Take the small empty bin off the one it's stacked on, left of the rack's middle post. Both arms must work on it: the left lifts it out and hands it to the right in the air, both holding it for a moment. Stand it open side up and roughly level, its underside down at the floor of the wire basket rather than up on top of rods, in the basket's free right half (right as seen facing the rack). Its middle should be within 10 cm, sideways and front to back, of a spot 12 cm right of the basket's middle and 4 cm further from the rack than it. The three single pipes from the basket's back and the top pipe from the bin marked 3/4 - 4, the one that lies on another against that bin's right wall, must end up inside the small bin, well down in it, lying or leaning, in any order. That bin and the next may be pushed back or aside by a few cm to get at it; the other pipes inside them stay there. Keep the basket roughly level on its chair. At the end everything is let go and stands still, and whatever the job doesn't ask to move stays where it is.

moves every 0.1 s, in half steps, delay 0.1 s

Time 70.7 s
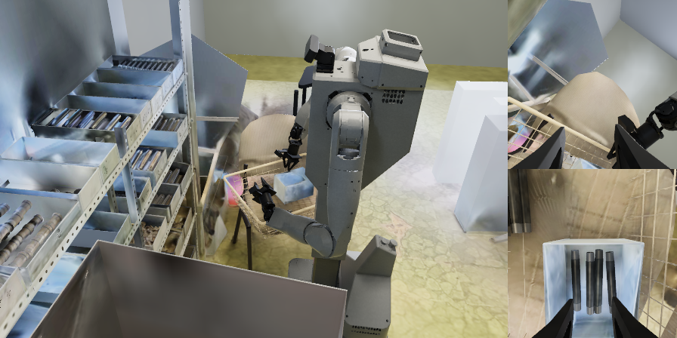C534 R547845759476596487453500588031e619705793 L508812689472471591577437504039e578785555

hold
hold
hold
hold
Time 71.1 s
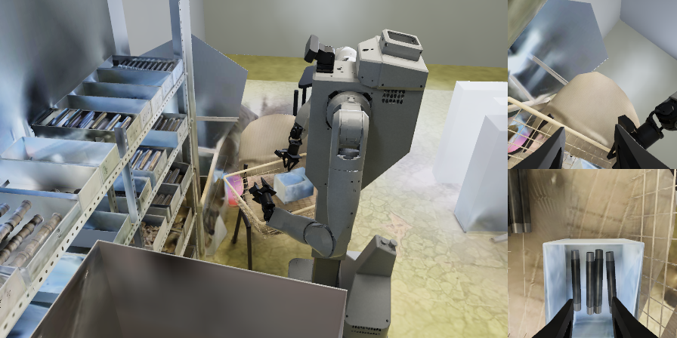C534 R547845759476596487453500588031e619705793 L508812689472471591577437504039e578785555

hold
hold
hold
hold
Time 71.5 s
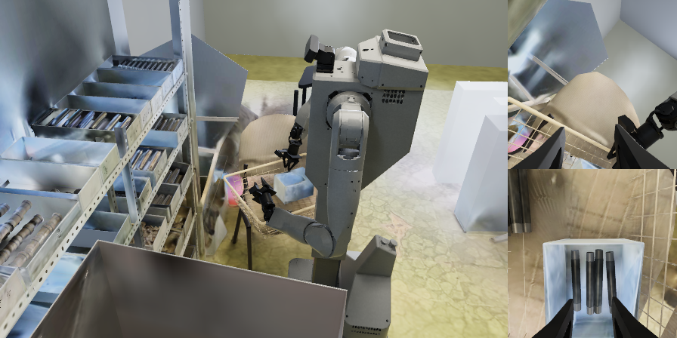C534 R547845759476596487453500588031e619705793 L508812689472471591577437504039e578785555

hold
hold
hold
hold
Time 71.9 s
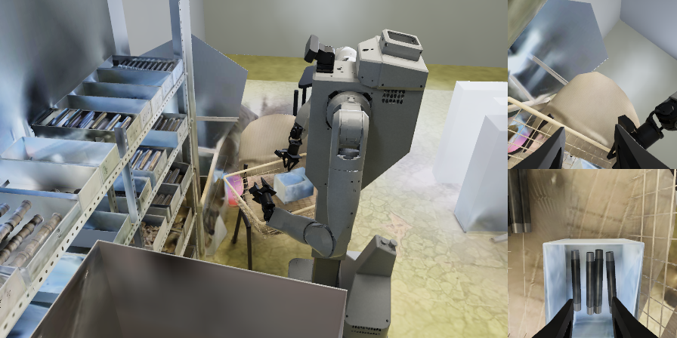C534 R547845759476596487453500588031e619705793 L508812689472471591577437504039e578785555

done
